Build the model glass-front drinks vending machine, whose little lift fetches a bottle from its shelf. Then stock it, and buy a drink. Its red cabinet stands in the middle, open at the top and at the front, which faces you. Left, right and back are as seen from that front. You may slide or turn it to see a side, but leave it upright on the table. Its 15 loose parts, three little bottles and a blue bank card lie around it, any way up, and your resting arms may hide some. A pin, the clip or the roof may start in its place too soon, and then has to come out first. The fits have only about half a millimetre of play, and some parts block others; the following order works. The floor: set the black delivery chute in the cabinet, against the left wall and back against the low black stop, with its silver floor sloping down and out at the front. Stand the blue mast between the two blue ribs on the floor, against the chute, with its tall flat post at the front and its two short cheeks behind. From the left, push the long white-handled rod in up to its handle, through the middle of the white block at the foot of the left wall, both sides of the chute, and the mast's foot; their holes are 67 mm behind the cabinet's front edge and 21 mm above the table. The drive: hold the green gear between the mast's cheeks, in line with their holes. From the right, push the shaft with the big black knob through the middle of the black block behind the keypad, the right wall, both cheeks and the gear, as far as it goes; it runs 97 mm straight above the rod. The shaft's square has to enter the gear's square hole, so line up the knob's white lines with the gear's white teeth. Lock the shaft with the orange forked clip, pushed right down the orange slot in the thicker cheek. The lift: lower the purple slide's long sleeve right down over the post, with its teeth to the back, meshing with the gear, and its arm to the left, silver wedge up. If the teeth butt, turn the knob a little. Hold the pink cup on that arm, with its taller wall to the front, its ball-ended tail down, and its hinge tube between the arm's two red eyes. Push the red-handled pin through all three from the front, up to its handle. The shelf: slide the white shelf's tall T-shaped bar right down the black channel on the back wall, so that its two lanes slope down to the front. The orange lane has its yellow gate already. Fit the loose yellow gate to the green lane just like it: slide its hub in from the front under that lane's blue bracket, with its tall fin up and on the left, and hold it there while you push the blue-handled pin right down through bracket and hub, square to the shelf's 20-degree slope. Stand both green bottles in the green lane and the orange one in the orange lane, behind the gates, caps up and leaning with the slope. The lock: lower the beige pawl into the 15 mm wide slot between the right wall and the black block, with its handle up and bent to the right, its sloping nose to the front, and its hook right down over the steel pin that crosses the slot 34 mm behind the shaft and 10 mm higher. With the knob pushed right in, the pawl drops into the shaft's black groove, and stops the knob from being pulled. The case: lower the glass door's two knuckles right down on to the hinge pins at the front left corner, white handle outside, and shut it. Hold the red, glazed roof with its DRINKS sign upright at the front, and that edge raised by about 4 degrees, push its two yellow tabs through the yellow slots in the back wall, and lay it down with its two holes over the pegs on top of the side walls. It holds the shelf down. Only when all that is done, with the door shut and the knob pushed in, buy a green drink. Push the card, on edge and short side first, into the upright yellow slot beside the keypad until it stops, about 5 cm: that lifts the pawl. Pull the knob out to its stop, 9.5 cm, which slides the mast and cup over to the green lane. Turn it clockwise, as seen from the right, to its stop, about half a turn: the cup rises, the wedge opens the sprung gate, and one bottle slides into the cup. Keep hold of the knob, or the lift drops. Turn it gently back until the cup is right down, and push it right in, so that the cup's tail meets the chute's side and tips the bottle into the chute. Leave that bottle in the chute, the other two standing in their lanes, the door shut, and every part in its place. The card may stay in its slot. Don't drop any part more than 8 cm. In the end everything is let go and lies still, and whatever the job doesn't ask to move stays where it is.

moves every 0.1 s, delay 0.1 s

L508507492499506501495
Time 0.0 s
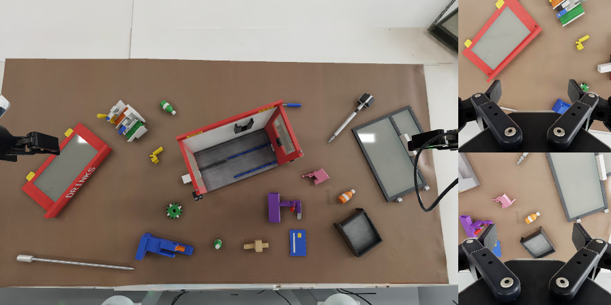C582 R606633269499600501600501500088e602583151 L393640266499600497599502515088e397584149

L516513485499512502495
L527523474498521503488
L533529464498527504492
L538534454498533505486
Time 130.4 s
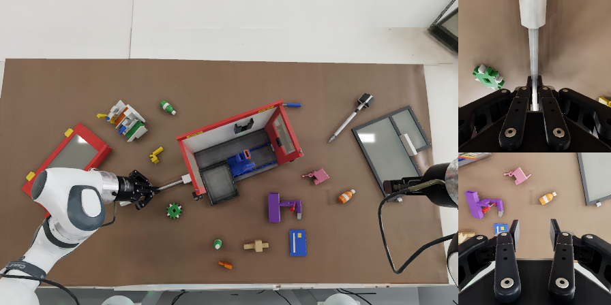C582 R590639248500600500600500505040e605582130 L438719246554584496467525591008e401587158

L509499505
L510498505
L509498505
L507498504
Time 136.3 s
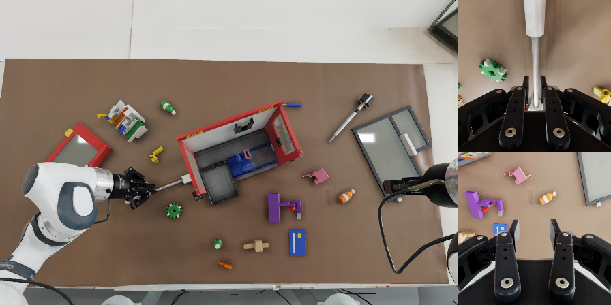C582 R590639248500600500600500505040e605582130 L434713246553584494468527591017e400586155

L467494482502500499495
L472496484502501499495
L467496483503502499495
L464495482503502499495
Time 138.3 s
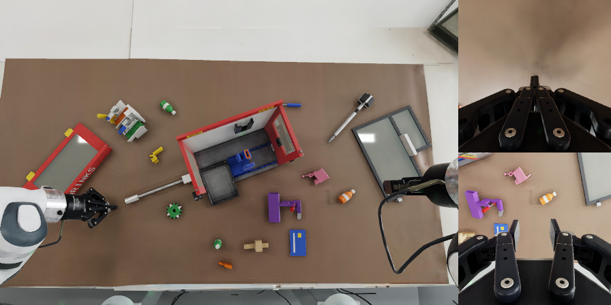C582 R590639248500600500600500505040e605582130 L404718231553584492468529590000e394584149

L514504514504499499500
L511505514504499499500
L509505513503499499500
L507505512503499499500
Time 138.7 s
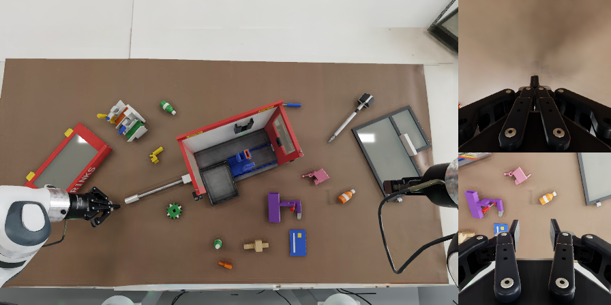C582 R590639248500600500600500505040e605582130 L406718232553584492469529591000e394584149

L507504512503499499500
L507504512503499499500
L507504512503499499500
L507504512504499499500
L507503512504499499500
L507503512504499499500
L507504512503499499500
L507504512503499499500
L507503512503499499500
L507503512503499499500
L507503512503499499500
L507503512503499499500
L507503512503499499500
L506504511503499500500
L503503508
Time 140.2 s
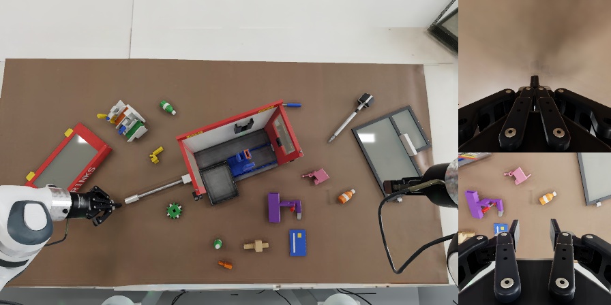C582 R590639248500600500600500505040e605582130 L407718233554584493468528590000e394585150

L501502505
L499500504
L499499503
L499499503
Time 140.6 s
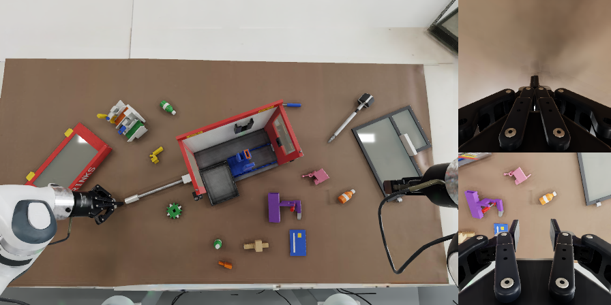C582 R590639248500600500600500505040e605582130 L408719234553584494467527591000e395585151

L499499503
L499499503
L499499503
L499499503
L499500502
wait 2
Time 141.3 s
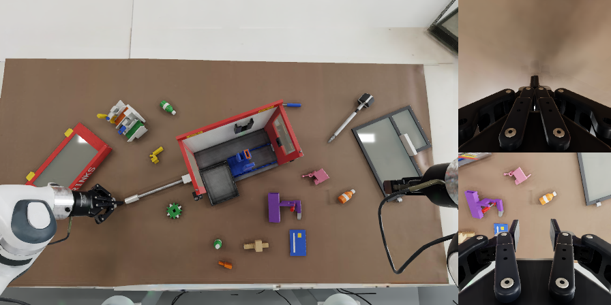C582 R590639248500600500600500505040e605582130 L408719235553584495468526591000e395585151

L502500502
L504500503
L506500504
L508500504
L510501504
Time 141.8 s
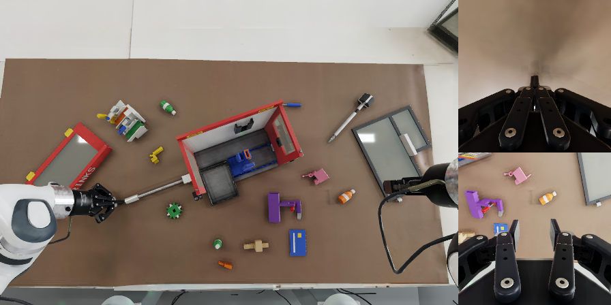C582 R590639248500600500600500505040e605582130 L408719236554584495468526591000e395585151

L510501504
L510501503
L511500503
L511500503
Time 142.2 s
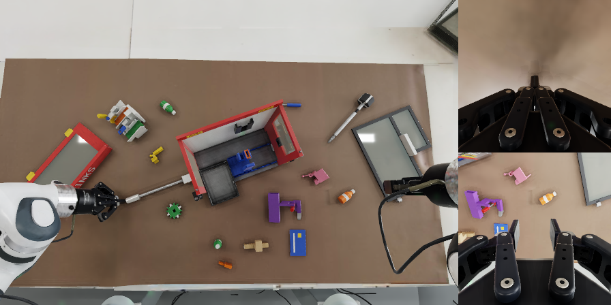C582 R590639248500600500600500505040e605582130 L411719237554584495468525591000e395585152

L512500504
L513500504
L512500504
L512500504
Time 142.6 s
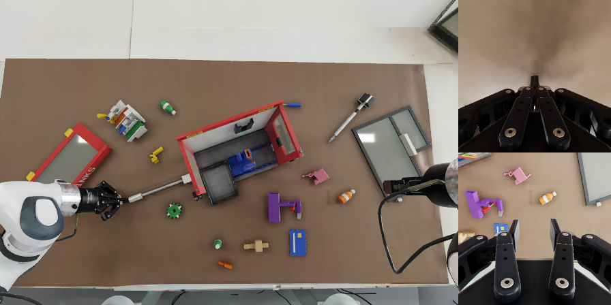C582 R590639248500600500600500505040e605582130 L413719238554584495469525592000e395585152

L512500504
L512499503
L512499503
L513499504
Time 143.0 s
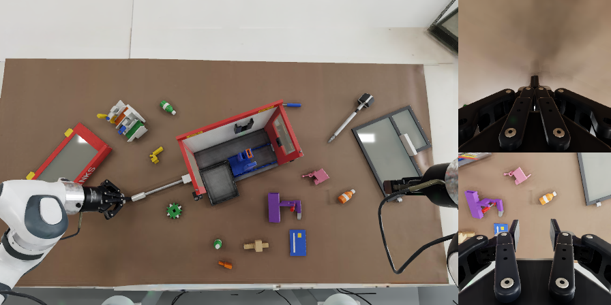C582 R590639248500600500600500505040e605582130 L415719238554584495470525592000e396585153

L512499503
L512499504
L513500504
L512500504
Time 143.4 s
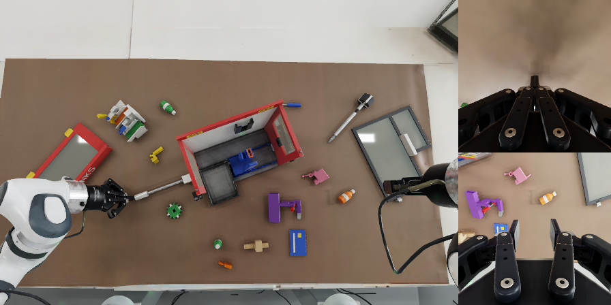C582 R590639248500600500600500505040e605582130 L417719239554584495470525592000e396585153

L512500504
L512500504
L512499503
L512499503
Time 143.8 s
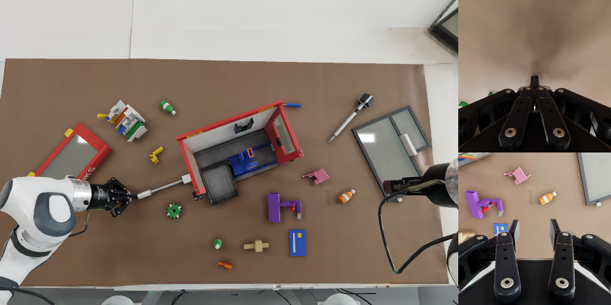C582 R590639248500600500600500505040e605582130 L420719240554584495470525592000e397585154

L513499503
L512499504
L512499504
L512500504
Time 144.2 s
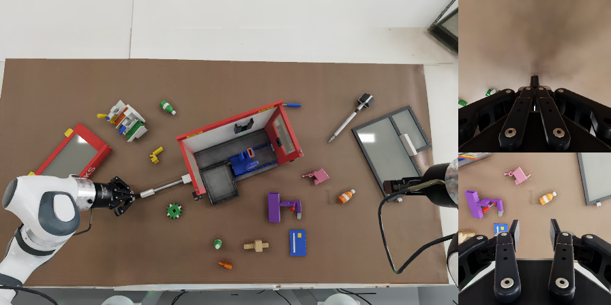C582 R590639248500600500600500505040e605582130 L423719241554584495470525592000e397585154

L511500504
L512500504
L512499504
L512499504
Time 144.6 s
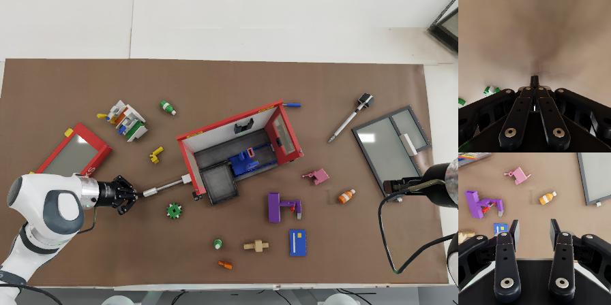C582 R590639248500600500600500505040e605582130 L425719242554584495470525592000e398586155

L512499504
L512499504
L511499503
L511499503
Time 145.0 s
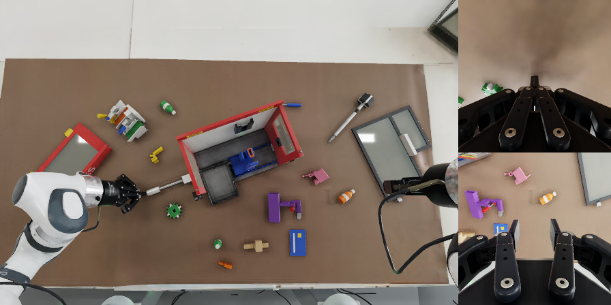C582 R590639248500600500600500505040e605582130 L428719243554584495470525592000e398586156

L512499504
L511499504
L509499503
L506499502
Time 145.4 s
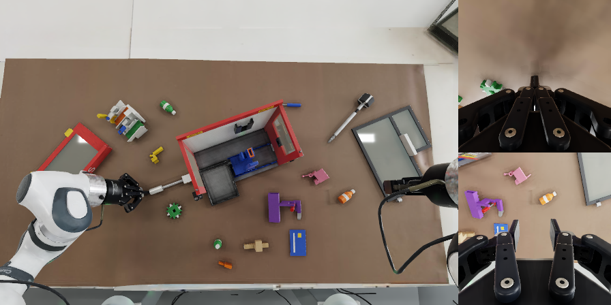C582 R590639248500600500600500505040e605582130 L430719243554584495470525592000e399586156

L504499501
L504499501
L503499501
L502500500
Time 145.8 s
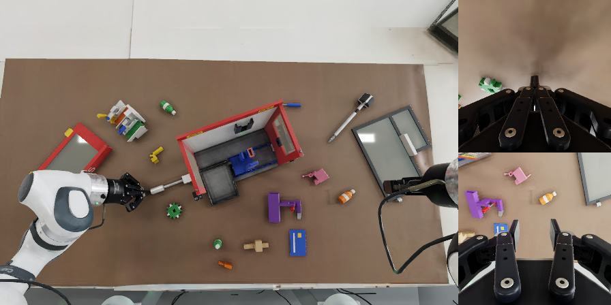C582 R590639248500600500600500505040e605582130 L431719244554584495469526591000e399586157

L501500500
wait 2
L504500501
L506500502
L508500502
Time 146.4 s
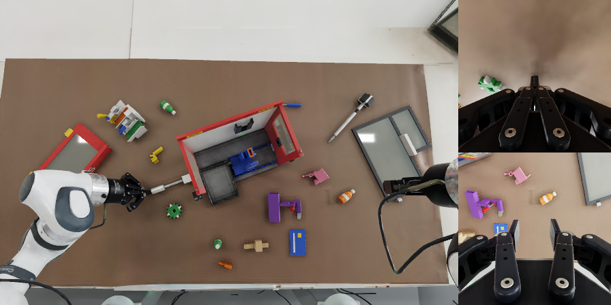C582 R590639248500600500600500505040e605582130 L431719244554584495468526591000e399586157

L509500503
L509500504
L508500504
L508500504
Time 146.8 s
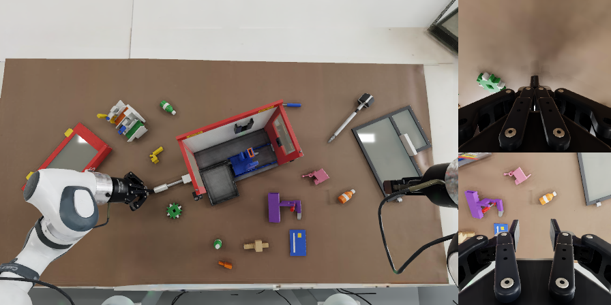C582 R590639248500600500600500505040e605582130 L434719245553584495468526591000e400586157

L509500504
L508500503
L509500503
L509500503
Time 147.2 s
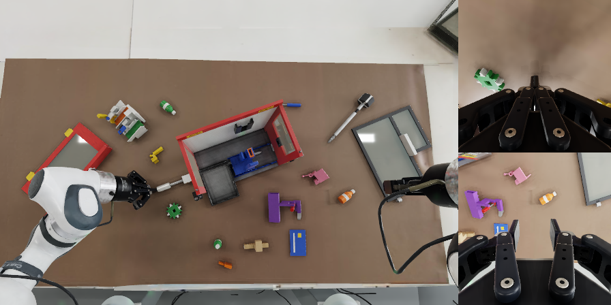C582 R590639248500600500600500505040e605582130 L436719246553584495468526591000e400587158

L508500503
L508500504
L508500504
L508500504
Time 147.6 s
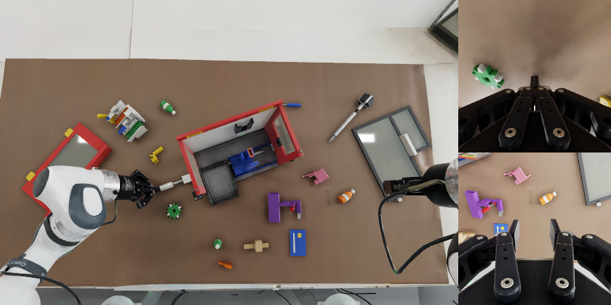C582 R590639248500600500600500505040e605582130 L439719246553584495468526591000e401587159

L508500504
L509500504
L508500504
L508500504
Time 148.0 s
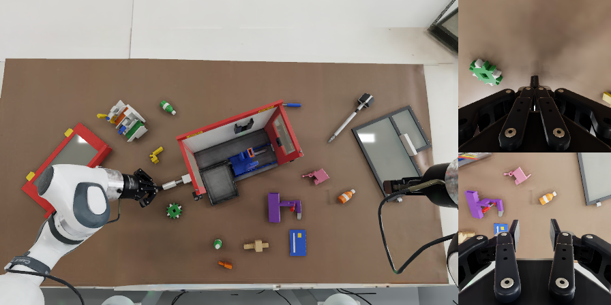C582 R590639248500600500600500505040e605582130 L441719247553584495468526591000e401587160

L509500504
L508499504
L508499504
L508499504
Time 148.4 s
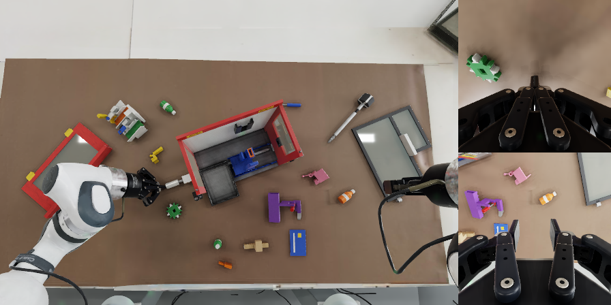C582 R590639248500600500600500505040e605582130 L444719248553584494468526591000e402587161

L508500504
L508500504
L509500504
L508500504
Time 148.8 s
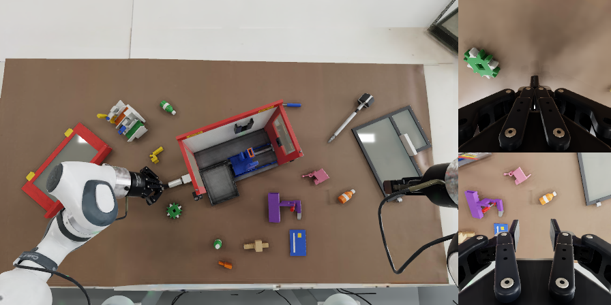C582 R590639248500600500600500505040e605582130 L446719249553584495468526591000e402588161

L508500504
L508500505
L508499504
L511499505
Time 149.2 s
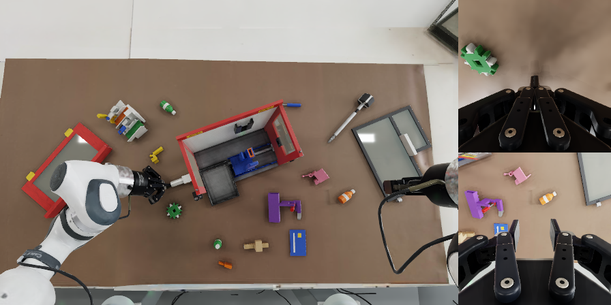C582 R590639248500600500600500505040e605582130 L447719249553584494468526591000e403588162

L514498506
L515498507
L518498507
L521498508
L500500500
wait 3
L493494497
L485489494
L483477493
L482464492
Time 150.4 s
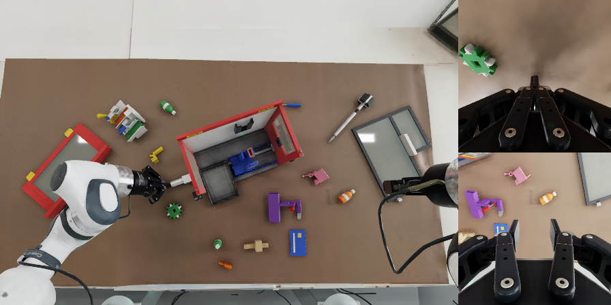C582 R590639248500600500600500505040e605582130 L447719250553585495467526590000e403588162

L483453489
L482447487
L484459487
L486473487
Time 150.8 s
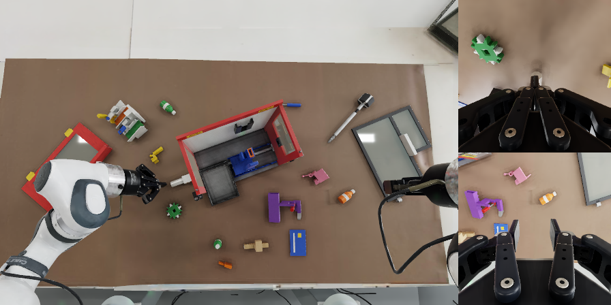C582 R590639248500600500600500505040e605582130 L445709250555583496467526591000e401586156

L487487487498501503500
L488495486497501503500
L488497486497501503500
L488497487498501502500
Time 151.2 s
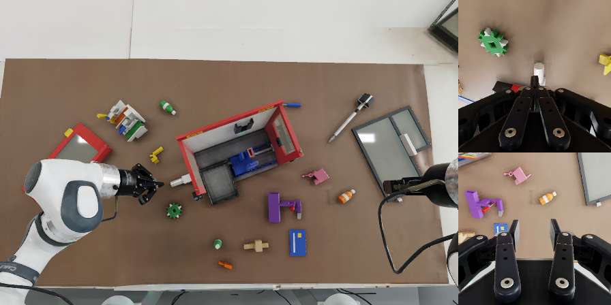C582 R590639248500600500600500505040e605582130 L445705250555583497467525591000e401585153

L488497487498501502500
L488497487498501502500
L488497487498501502500
L488497487498501502500
L488497487498501502500
L489496488
L492495491
